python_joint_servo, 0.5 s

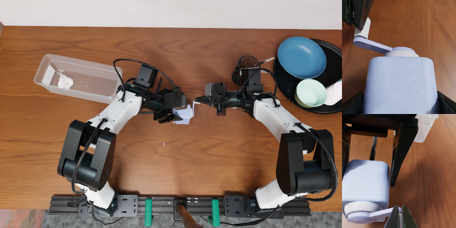R joints 8 101 57 -15 -62 -66, 349 -59 136, 14 90 -40, 98 -8 16, 2. L joints -20 106 66 -32 47 62, 318 9 105, -2 -76 -65, -100 2 1, 57. Camera 32 43 895, 33 0 -94, 1 -100 1
right.servo_j([0.135, 1.765, 0.995, -0.260, -1.084, -1.148])
right.gripper.move(0.002)
left.servo_j([-0.346, 1.844, 1.148, -0.551, 0.824, 1.079])
left.gripper.move(0.057)

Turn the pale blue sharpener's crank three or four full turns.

right.servo_j([0.130, 1.855, 1.038, -0.261, -1.098, -1.158])
right.gripper.move(0.001)
left.gripper.move(0.016)
